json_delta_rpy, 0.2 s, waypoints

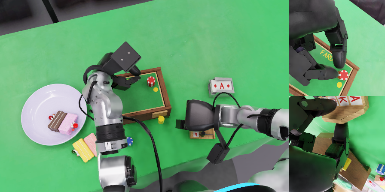R 244 -156 30, 34 -7 -94, 20 98 0, 18, tips 15 68 130, 15 94 125, -32 41 64. L 379 -29 167, -28 -70 -66, -96 24 15, 6, tips 7 -79 119, 7 -92 127, -39 -44 57. Camera 72 59 771, 38 -13 -92, -34 -94 0

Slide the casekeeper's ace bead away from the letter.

{"right": {"position": {"x": -3.4, "y": -3.7, "z": 24.2}, "rotation": {"roll": 0.9, "pitch": 1.2, "yaw": -0.5}, "grip": 0.34, "thumb": {"thumb_x": -0.3, "thumb_y": -1.8, "thumb_z": 0.5}, "index": {"index_x": -0.3, "index_y": 1.4, "index_z": 0.5}}, "left": {"position": {"x": -0.2, "y": -0.1, "z": -0.2}, "rotation": {"roll": 0.0, "pitch": 0.1, "yaw": 0.0}, "grip": 0.03, "thumb": {"thumb_x": -0.1, "thumb_y": 0.4, "thumb_z": 0.2}, "index": {"index_x": -0.1, "index_y": -0.5, "index_z": 0.2}}}
